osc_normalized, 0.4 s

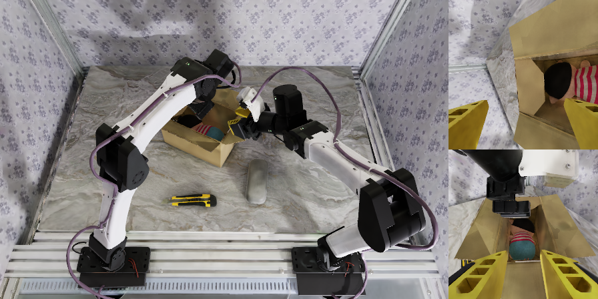R 348 -40 227, 45 79 -43, 87 -50 -1, 40. L 431 106 226, 55 35 -76, -41 -67 -62, 92. Camera -164 -9 923, 51 0 -86, 0 -100 0

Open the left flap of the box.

[0.097, 0.059, -0.193, 0.004, 0.005, 0.049, 0.14, 0.076, 0.140, -0.270, 0.008, 0.000, 0.050, -0.99]
